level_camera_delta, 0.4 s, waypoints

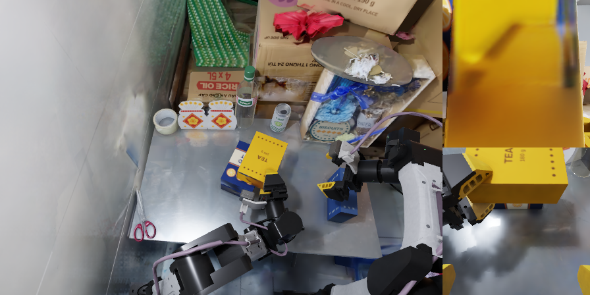R 288 648 274, -68 67 30, 42 1 91, 94. L 136 724 288, -11 3 99, 2 -100 3, 56. Camera 866, -1 88 48, 100 1 0

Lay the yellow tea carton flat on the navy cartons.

R500500500500500500500 L489516490498499497489
